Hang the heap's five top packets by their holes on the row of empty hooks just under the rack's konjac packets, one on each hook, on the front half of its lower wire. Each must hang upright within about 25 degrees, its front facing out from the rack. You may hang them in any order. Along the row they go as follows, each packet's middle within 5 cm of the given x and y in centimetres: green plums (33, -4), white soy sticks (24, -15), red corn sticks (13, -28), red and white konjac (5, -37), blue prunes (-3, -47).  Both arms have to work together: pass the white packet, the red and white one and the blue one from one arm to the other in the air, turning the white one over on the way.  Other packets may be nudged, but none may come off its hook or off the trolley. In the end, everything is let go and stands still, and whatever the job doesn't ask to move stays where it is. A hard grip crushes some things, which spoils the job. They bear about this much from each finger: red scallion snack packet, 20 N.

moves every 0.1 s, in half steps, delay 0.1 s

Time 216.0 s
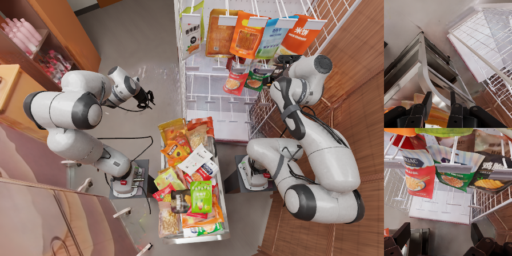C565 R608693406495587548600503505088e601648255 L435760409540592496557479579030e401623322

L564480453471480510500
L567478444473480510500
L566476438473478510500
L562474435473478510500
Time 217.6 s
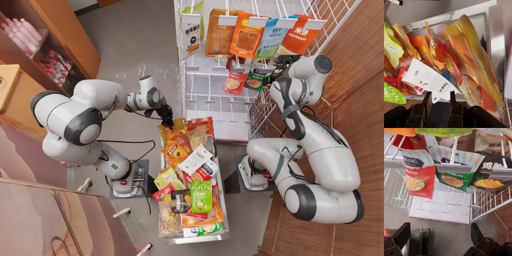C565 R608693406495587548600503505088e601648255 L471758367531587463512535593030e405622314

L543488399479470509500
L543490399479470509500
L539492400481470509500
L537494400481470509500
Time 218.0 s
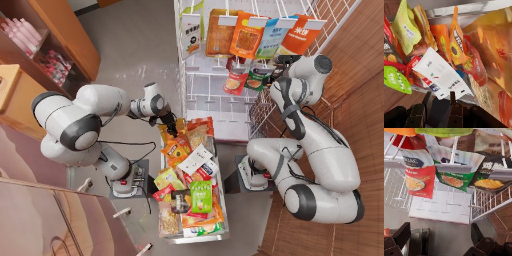C565 R608693406495587548600503505088e601648255 L477759355532585458499545590030e405622312

L535498400481470509500
L533500405481470509500
L532504407483470508500
L530508409483470510500
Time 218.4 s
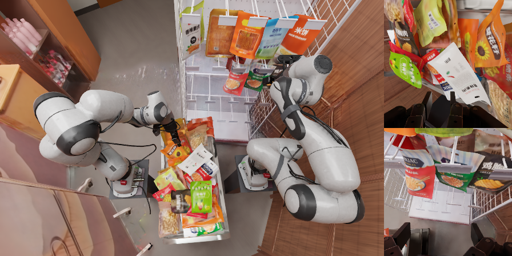C565 R608693406495587548600503505088e601648255 L483760341534581452486555582030e406621310

L528510409483470510500
L526514410483470510500
L524518410483470510500
L522520412484472512500
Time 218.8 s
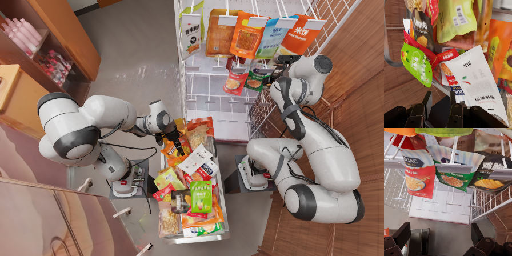C565 R608693406495587548600503505088e601648255 L488763325538576447471564571030e407622308

L522526412482472513500
L522530412480472513500
L519532419482474513500
L512526440487480510500
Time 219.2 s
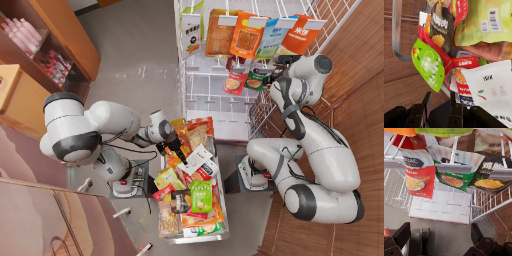C565 R608693406495587548600503505088e601648255 L492766311542571444460570559030e410622308

L509524450489484510500
L508520458489484510500
L509518462491486507500
L507518465493486507500
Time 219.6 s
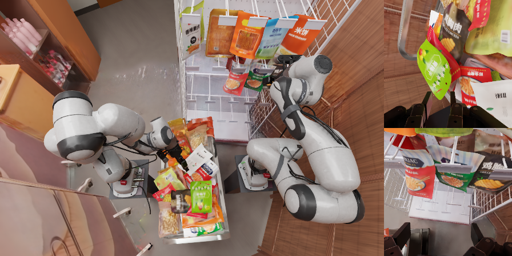C565 R608693406495587548600503505088e601648255 L493769304544568442454573551030e414623309

L506516471495490507500
L505514475497492506500
L505512479497492505500
L505510481497492505500
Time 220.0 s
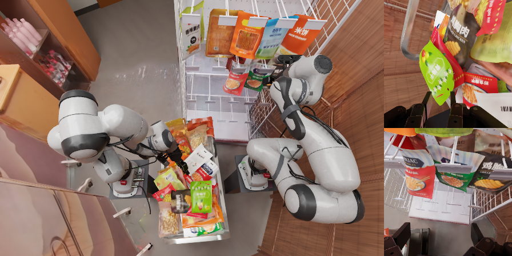C565 R608693406495587548600503505088e601648255 L494771300545567441451574546030e417623310

L505508481499492504500
L506508483499494504500
L506506487
L505504493
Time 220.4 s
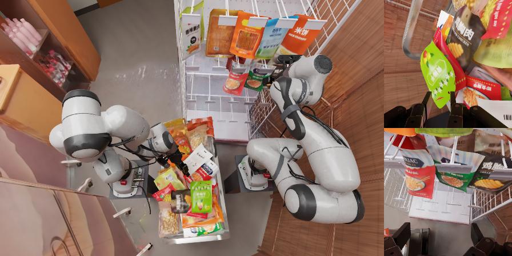C565 R608693406495587548600503505088e601648255 L494772298545566440449574543030e418623311

L506502497
L506502499
L506500499
L506500499
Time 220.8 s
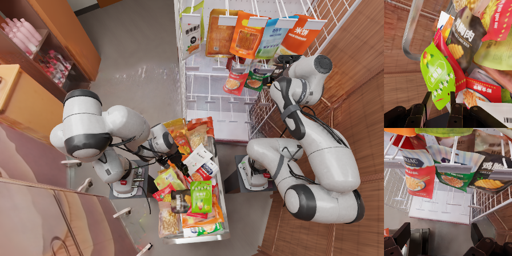C565 R608693406495587548600503505088e601648255 L494772297545566440448574543030e418624311

L506500497
L504498497
L504498499
hold
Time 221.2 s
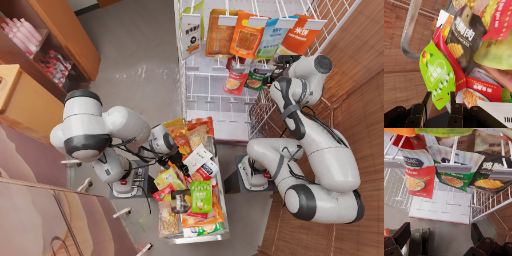C565 R608693406495587548600503505088e601648255 L495773297545567441448573543030e419624311

hold
hold
hold
hold
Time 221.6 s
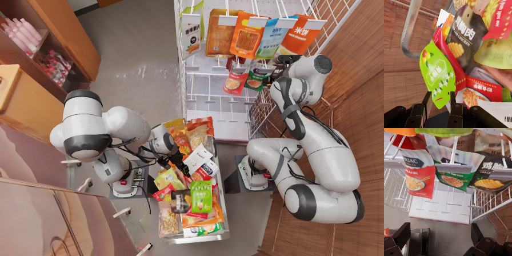C565 R608693406495587548600503505088e601648255 L495773297545567441447573543030e419624311

L507522493493498495500
L518544483484496490500
L523564477480498487500
L527578474478500485500
L526580484482500486500
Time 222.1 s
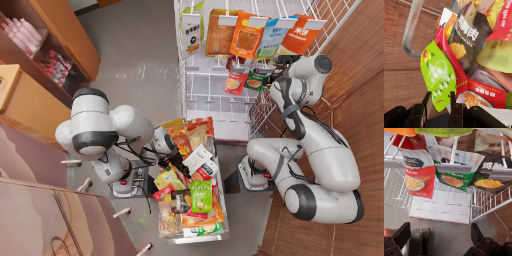C565 R608693406495587548600503505088e601648255 L496776294548564439448576539030e424626315

L525578492486498488500
L524568497490498489500
L522560497492500489500
L523546493495500491500
